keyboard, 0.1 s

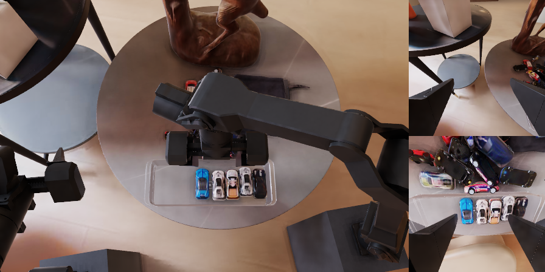R 26 668 187, 4 99 -11, 100 -4 -2, 76. L -281 529 159, -7 56 83, 100 0 8, 85. Camera 748, 0 94 35, 100 0 0

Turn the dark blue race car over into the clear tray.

R> d18 f3 w17 k4 e2 j1
